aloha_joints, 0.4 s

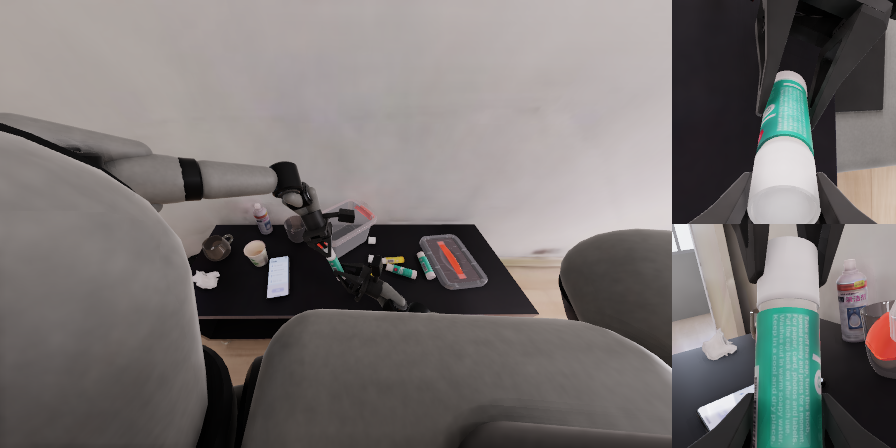R joints -4 41 -61 -92 31 -43 -24, 363 59 111, 37 91 18, 92 -34 -17, 29. L joints -67 52 -78 -108 30 37 -60, 387 94 173, -30 -36 -88, -95 0 32, 27. Torso joints 280. Base. Camera 61 60 623, 70 2 -72, 4 -100 0
[-1.170, 0.899, -1.367, -1.876, 0.524, 0.644, -1.043, 0.30, -0.064, 0.713, -1.058, -1.611, 0.546, -0.748, -0.425, 0.32, 0.280, 0.000, 0.000, 0.000]

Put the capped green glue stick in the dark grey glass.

[-1.161, 0.888, -1.372, -1.876, 0.520, 0.642, -1.031, 0.00, -0.064, 0.713, -1.058, -1.616, 0.546, -0.747, -0.422, 0.00, 0.280, 0.000, 0.000, 0.001]
